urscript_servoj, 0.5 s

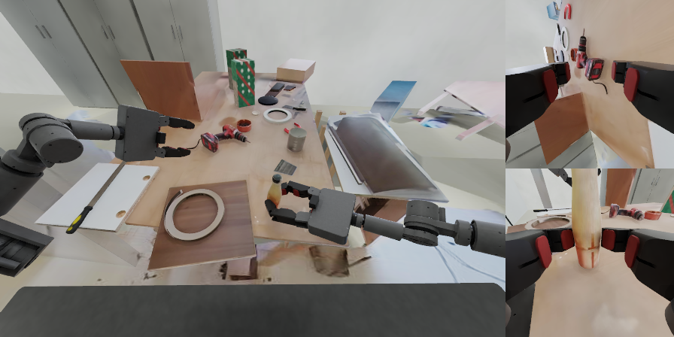R joints 145 -34 -3 103 -138 -10 18, 554 -74 79, 51 82 -27, 85 -53 0, 31. L joints -131 -55 125 -109 -40 66 70, 804 307 195, 72 -38 -58, -51 28 -81, 106. Torso joints 494. Base. Head 0 46. Camera 138 2 657, 71 0 -71, 0 -100 -1
servoj([2.5313, -0.6001, -0.0533, 1.8048, -2.4032, -0.1749, 0.3077]) # right
rq_move(180) # right
servoj([-2.2855, -0.9623, 2.1815, -1.8989, -0.6962, 1.1502, 1.2299]) # left
rq_move(0) # left
set_torso([0.494])
set_base([0.000, 0.000, 0.0000])
set_head([-0.0003, 0.7970])

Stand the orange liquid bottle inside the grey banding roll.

servoj([2.5317, -0.6002, -0.0535, 1.8049, -2.4018, -0.1743, 0.3064]) # right
rq_move(203) # right
servoj([-2.2276, -0.8515, 2.0717, -1.8757, -0.8134, 1.0898, 1.3271]) # left
rq_move(2) # left
set_base([0.000, 0.000, 0.0027])
